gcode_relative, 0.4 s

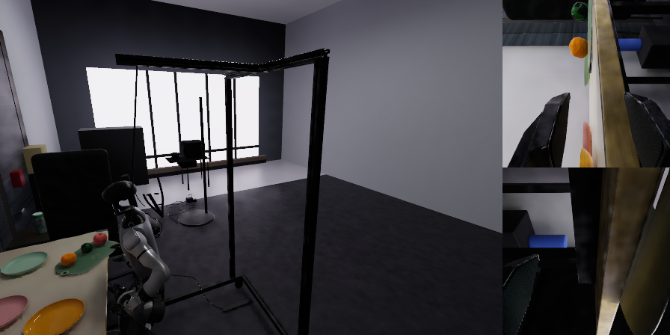R 131 -318 -37, 99 -15 -4, 4 -1 100, 82. L 103 77 7, 44 -90 0, -1 0 -100, 40. Camera -40 1221 850, -42 -87 -26, -90 44 0

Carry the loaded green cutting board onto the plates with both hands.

T1 G91 G1 X4.2 Y11.5 Z17.3 A0.0 B-1.3 C-12.1 S56.9
T2 G91 G1 X0.0 Y0.0 Z0.0 A0.0 B0.0 C0.0 S38.9
